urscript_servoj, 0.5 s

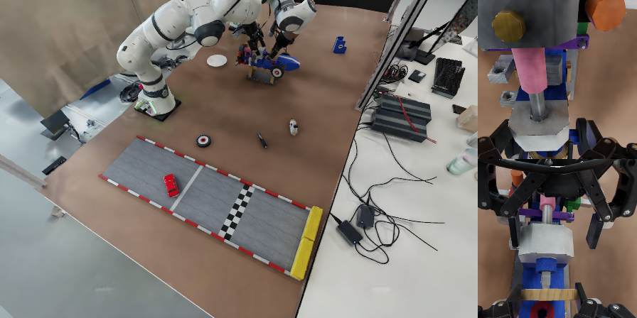R joints 18 57 42 -66 -6 97 -137, 409 18 155, -53 10 -84, -10 98 17, 64. L joints -43 20 -23 -118 54 133 72, 351 18 164, 50 8 -86, -10 99 3, 87. Camera 846 -1128 869, -28 48 -83, 87 49 -2
servoj([0.3141, 0.9899, 0.7258, -1.1497, -0.1116, 1.6848, -2.3897]) # right
rq_move(71) # right
servoj([-0.7525, 0.3409, -0.3989, -2.0655, 0.9412, 2.3190, 1.2646]) # left
rq_move(1) # left

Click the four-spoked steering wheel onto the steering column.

servoj([0.3150, 0.9776, 0.7181, -1.1563, -0.1117, 1.6783, -2.3913]) # right
rq_move(188) # right
servoj([-0.7528, 0.3697, -0.3900, -2.0528, 0.9645, 2.3569, 1.2405]) # left
rq_move(116) # left
